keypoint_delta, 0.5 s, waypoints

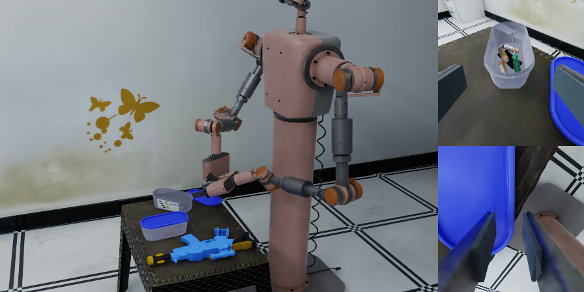R -13 906 1911, 0 100 -1, 67 0 74, 23. L -75 842 1774, -81 45 38, 43 1 90, 78. Camera 941, 0 34 94, 100 0 0

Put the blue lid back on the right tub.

R501517500514500518484500484 L500500500
